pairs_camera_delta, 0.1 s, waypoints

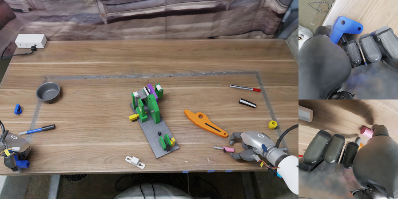R 324 193 913, -34 48 81, -19 81 -56, 35, tips -44 -139 236, -43 -187 237, -14 -141 137, 7 -140 130, 21 -146 122. L -489 241 877, -41 73 56, 0 -61 79, 21, tips -57 155 218, -58 185 218, -25 149 131, -6 151 126, 10 156 118. Camera 877, 0 -57 -82

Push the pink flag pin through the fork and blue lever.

R: position x=-2 y=+3 z=+5 rotation rx=+0.0 ry=-0.1 rz=+0.0 grip=-3 index index_x=+0 index_y=+0 index_z=+0 | L: position x=+0 y=+0 z=+0 rotation rx=+0.2 ry=+0.4 rz=+0.4 grip=-21 index index_x=+0 index_y=+0 index_z=+0
